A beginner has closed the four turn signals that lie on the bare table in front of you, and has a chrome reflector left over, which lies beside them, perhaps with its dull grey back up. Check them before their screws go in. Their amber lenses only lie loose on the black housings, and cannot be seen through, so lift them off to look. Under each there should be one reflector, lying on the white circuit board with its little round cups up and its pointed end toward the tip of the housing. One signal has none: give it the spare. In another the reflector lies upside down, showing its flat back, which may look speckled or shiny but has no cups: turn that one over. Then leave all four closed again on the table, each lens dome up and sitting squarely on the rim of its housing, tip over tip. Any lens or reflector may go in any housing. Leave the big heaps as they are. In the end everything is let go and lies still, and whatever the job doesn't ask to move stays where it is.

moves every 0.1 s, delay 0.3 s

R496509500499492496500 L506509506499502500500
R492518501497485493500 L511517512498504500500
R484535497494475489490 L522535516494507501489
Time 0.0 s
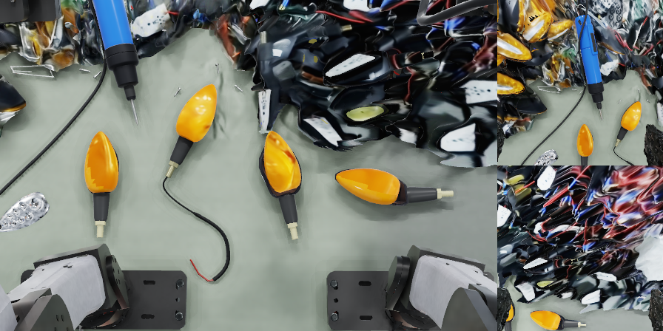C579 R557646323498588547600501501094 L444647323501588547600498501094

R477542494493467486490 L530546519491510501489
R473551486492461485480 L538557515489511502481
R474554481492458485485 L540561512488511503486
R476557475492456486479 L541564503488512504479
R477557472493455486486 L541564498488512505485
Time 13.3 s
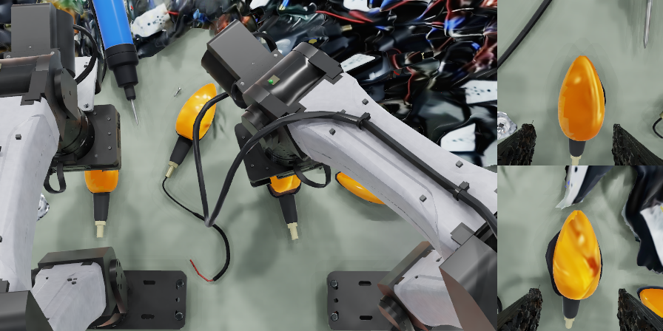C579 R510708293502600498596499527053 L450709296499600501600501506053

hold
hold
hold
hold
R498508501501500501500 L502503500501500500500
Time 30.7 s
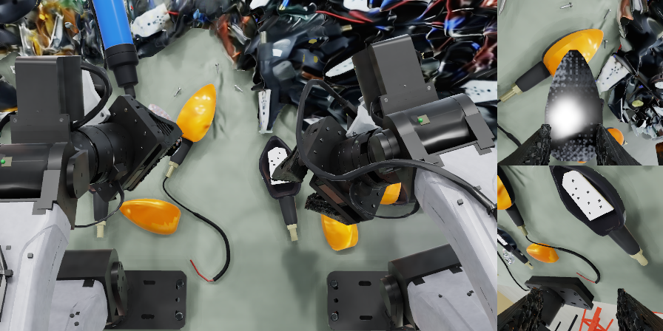C579 R509699285439579494566546440052 L478699299551579533557440556031

R489465514481519541500 L541455487470500454490
R493468509484514536500 L531459486473503461490
R495472505487509532500 L525464485477506467490
R495478500490505525500 L518471487483507475490
R496483498492503521500 L514476489488507481490
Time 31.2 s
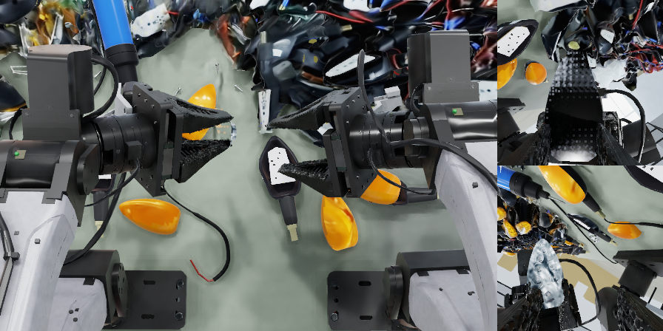C579 R506689295412547508518549414052 L494687298584549523511443582031

R496488495494501515500 L510482491493506486490
R496491494495500512500 L507487493496506490490
R496493493496499510500 L506490493499505492490
R497495492496499509500 L505491494500505493490
R497496492496499508500 L505491495500505494490
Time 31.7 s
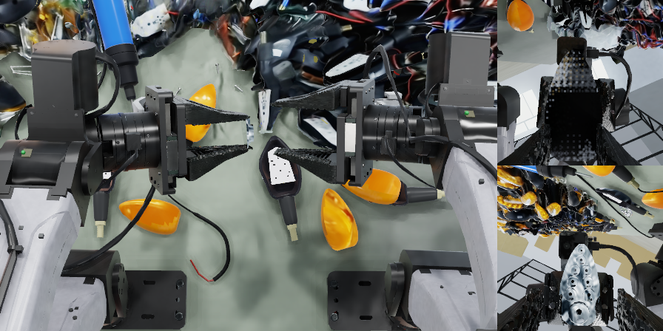C579 R505684298406530513501543410052 L499681296594532515500458591031

R497497492496499508500 L505491495501505494490
R497497493497499507500 L504492496501504495490
R498497495498499505500 L502494497501503496490
R499496498 L501497498500502498490
R499498499
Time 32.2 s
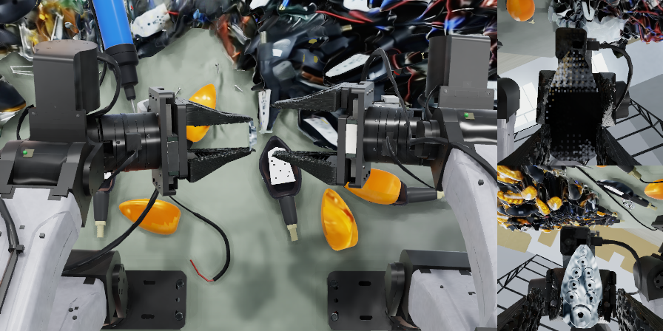C579 R505683297404526512500541409052 L500679295595529512501459591031

hold
hold
hold
hold
R495500500
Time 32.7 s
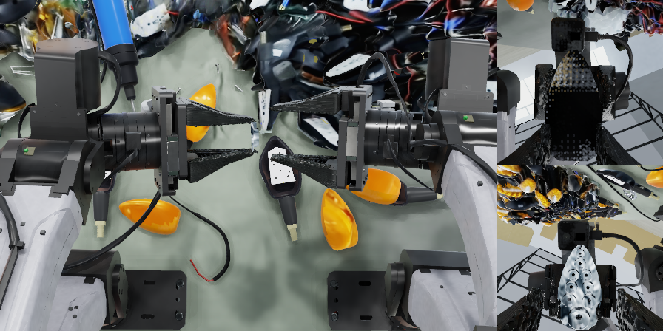C579 R505682296403523511498540408052 L500678295596526510501459591031

R489500499500499499500
R487499500
R488498504
R492499508501502498500
R495500509502503497500
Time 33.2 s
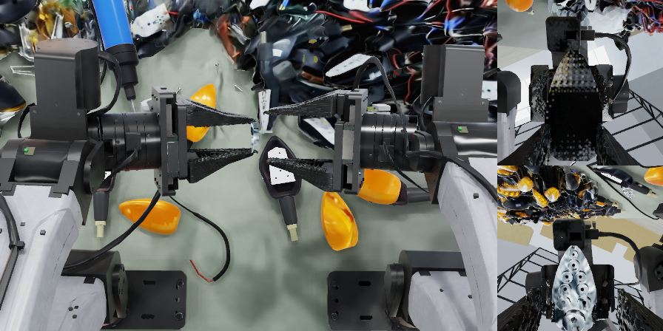C579 R503682295403522510499539408052 L500678295596526510502458591031

R497501508502503497500
R499501508502503497500
R500502506502502497500 L500499502
R500502505503502497500 L500499502
R500502505503502497500 L500499502
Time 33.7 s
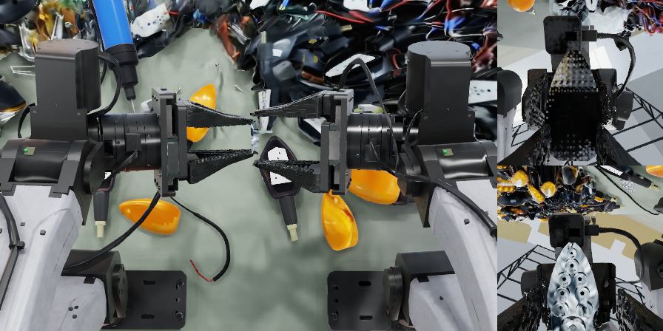C579 R500682295403521509500538407052 L500679294596526510502459591031

R500502504502502497500
R500501503
hold
hold
hold
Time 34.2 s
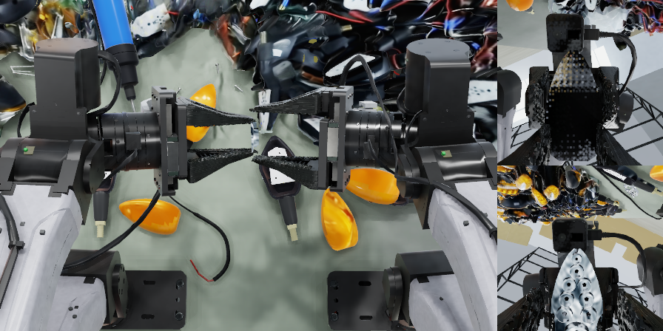C579 R500682296403523511499539408052 L500678295596526510502458591031

hold
hold
R500500499500499500472
R500500499500499500472
R500500499500499500485
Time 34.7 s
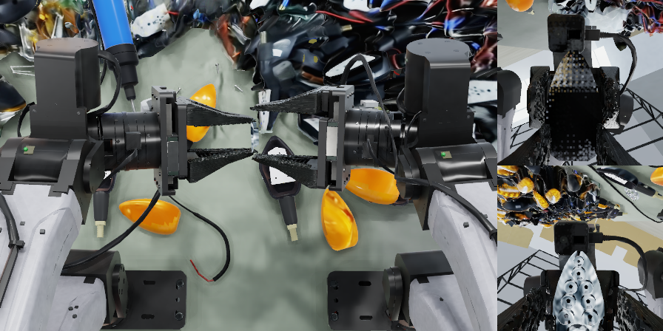C579 R500682296404524512499540408052 L500678295596526510502458591031

R500500499500499500493
R500500499500499500493
R500500499500499500493
hold
hold
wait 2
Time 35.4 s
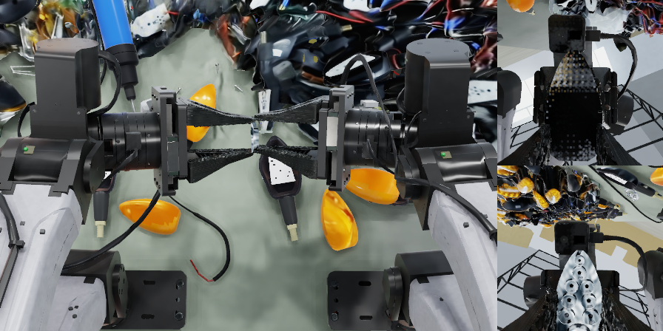C579 R500682296404524512499540408032 L500678295596526510502459591031

hold
hold
hold
L500499500501500499517
L500499500501500499517
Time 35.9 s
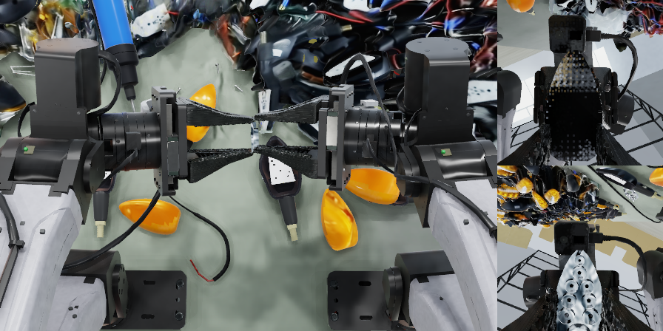C579 R500682296404524511499540408032 L500679295596526510502459591031

L500500500501500499512
hold
R500499501497501501490
R500499501497501501490
R505499501498501501490 L493500500
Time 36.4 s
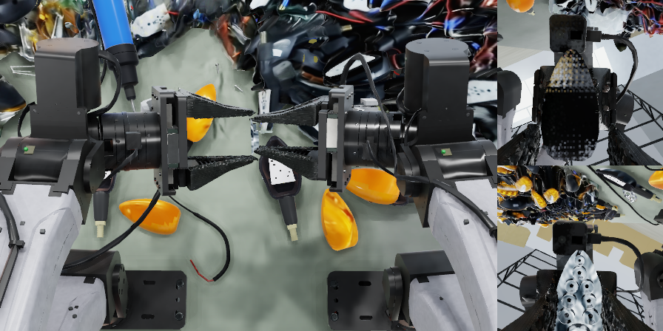C579 R500683296404524511500542409032 L500678295596526510502459591047

R511499502498502501490 L486501500500499500500
R509509502503500492490 L479512505496494508500
R504517501509497484490 L477523508493491515500
R498526498516492474490 L468535510488485523500
R497534497519489468490 L459541514485480529500
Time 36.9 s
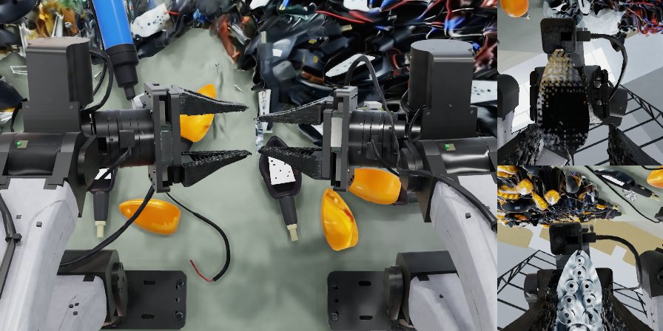C579 R502683297404524512499539408032 L498678297595527513500456590047

R500537498522485462490 L445545513482475534500
R505538500524483459490 L436548509479474537500
R510537501526479457490 L428546499475472537506
R514536500528477456490 L423544490472472537505
R514528501527476459490 L421539477469473536500
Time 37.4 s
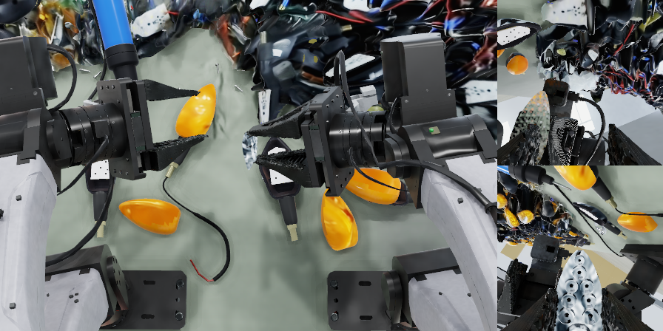C579 R499691294412548505524553419032 L483690304579553531487466593047

R512519502526475463490 L420535467466473535500
R516512506526473462490 L424526460467474531500
R521509508528471460490 L428518457469475528500
R526508509529468458490 L435511449469477525500
R530507511530466457490 L441507443467479523500
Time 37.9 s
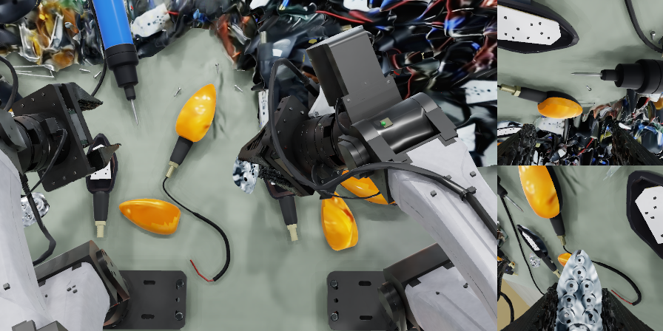C579 R499700291438579500570555453032 L454703303537587533461482590052

R532508517531466456490 L454512448471484519500
R532507524532466457490 L465518456475489516500
R525515523525476467490 L483519465481494509500
R517520519518485478490 L495520472485497504500
R514522512511493486490 L500516477489498501500
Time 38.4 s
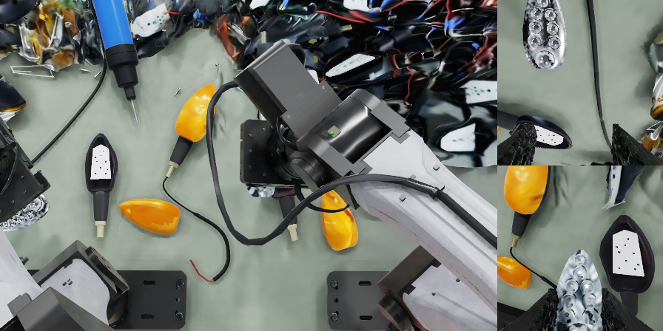C579 R503703292472595511596527507032 L432707290504599513440492579052

R514522506506497490490 L500511482491498501500
R511514506506499492490 L499508484492498501500
R508507508506499494490 L499507484492499501500
R507504509506500495490 L500507484492499500500
R508504508506500495490 L500507483491499500500
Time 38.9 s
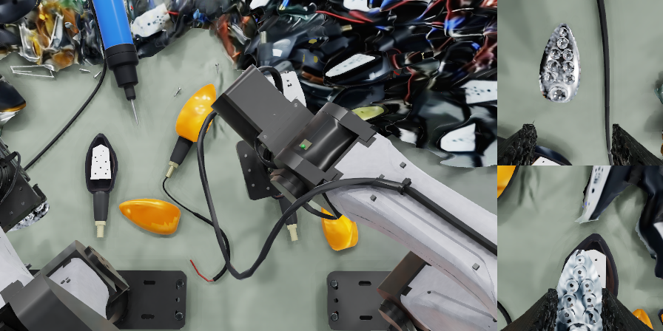C579 R507710293488598518596507526032 L429711286500600506438496578052

R508504507505500495490 L501506485492499500500
R509504507505500494490 L502503489494500500500
R508503506505500495490 L502502492496500499500
R506502505504500496490 L503501494
R503501503502500498490 L504500495
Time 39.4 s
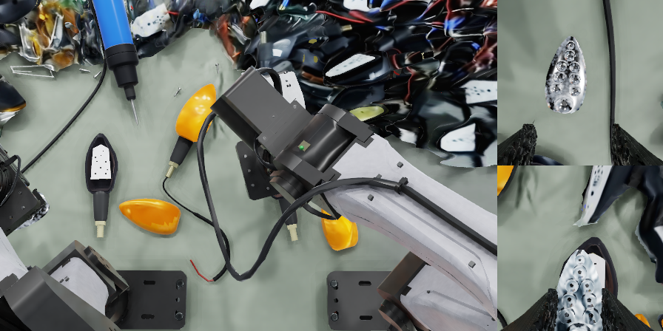C579 R507711294489597520596506526032 L429712284499600501437498577052

R501499502 L504500497
L503500498
hold
hold
hold
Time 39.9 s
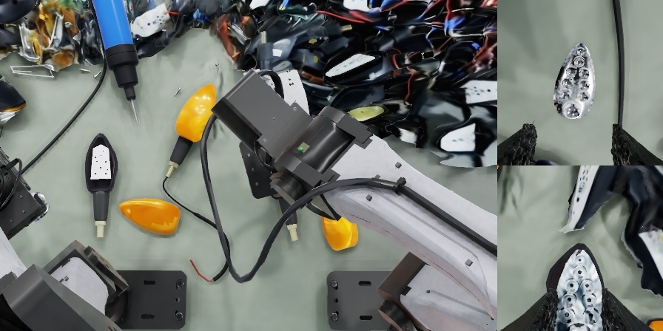C579 R509712296493597524596501527032 L429713282499600498437501577052

hold
R497504501501500500490 L496504502502507501500
R495508502502499501490 L493508503503513502500
R496511502 L490515504503514503500
R498512500501500500490 L488519508505513504500
R500510500 L488521509505508504500
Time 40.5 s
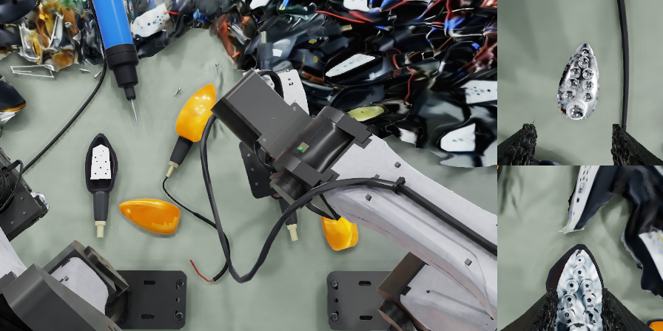C579 R508712296492597524596501527032 L430713281500600497438502578052

R500508499500500499490 L489521510505504504500
R501505499 L491516510504503503500
R500503499 L493512508504502503500
R500502499 L494507507503502503500
R501502499 L494504506503502502500
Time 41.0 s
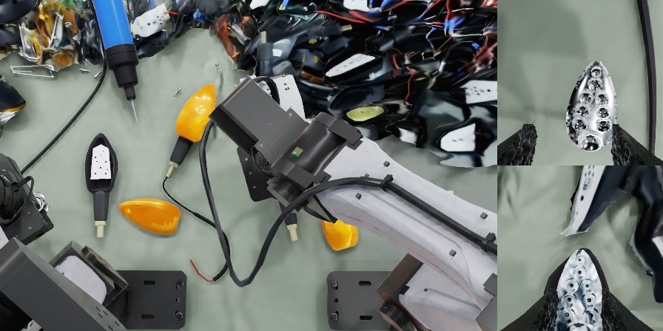C579 R508716296493597524596500528032 L430721279502600496445505583052

R501502499 L494503507503502502500
R501502499 L494503507503502502500
R501502499 L494503507503501502500
L494503507503501502500
L494503507503501502500
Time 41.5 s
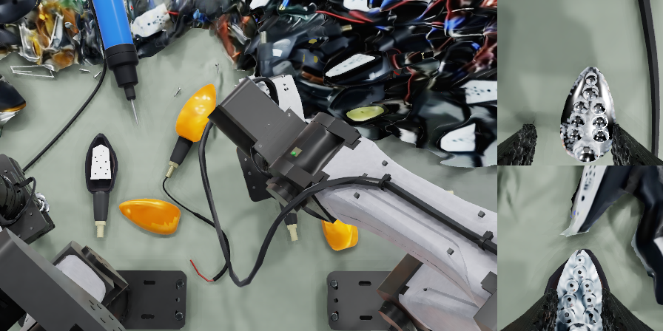C579 R508716296493597524596500528032 L430723279502600496446504584052

L494503507503501502500
L494503507503501502500
L494501507503501502500
R500500499 L494499507503501502500
L494499507503501502500
L494499507503501502500
L494499507503501502500
L494499507503501502500
L494499507503501502500
